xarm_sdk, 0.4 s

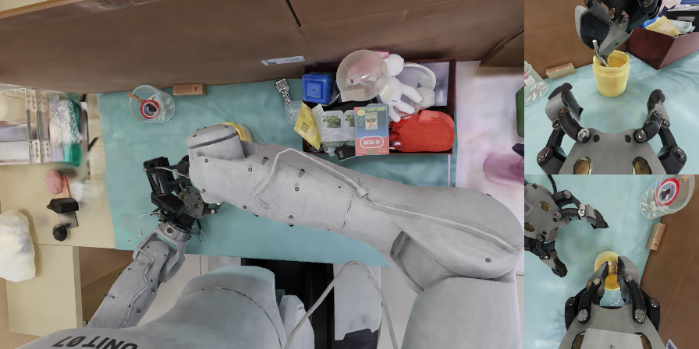R 301 96 120, 9 48 -87, 95 21 21, 15. L 252 103 68, 84 -53 -12, -53 -85 0, 119. Camera 294 -199 788, -7 25 -97, -2 -97 -25
right.set_servo_cartesian([300.9, 95.9, 120.0, 166.2, -26.1, 108.8])
right.set_gripper_position(106)
left.set_servo_cartesian([252.1, 103.3, 68.3, 177.8, -83.0, -29.8])
left.set_gripper_position(841)

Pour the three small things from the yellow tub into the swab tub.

right.set_servo_cartesian([300.3, 95.6, 118.7, 166.2, -26.1, 108.8])
right.set_gripper_position(0)
left.set_servo_cartesian([252.5, 104.9, 68.6, 178.6, -83.0, -30.4])
left.set_gripper_position(850)
